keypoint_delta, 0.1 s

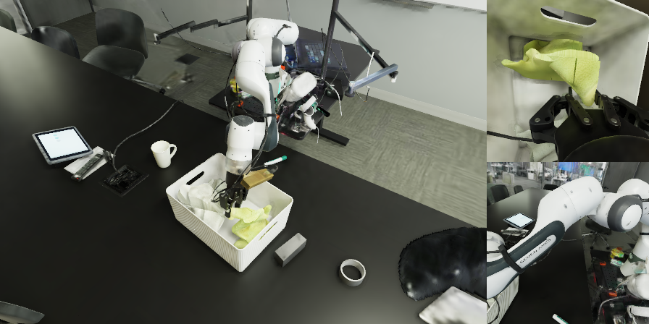R -42 932 718, -11 93 -36, -62 -35 -70, 47. Camera 1061, 0 69 72, 100 0 0

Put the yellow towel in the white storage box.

R509533492490474441540499498
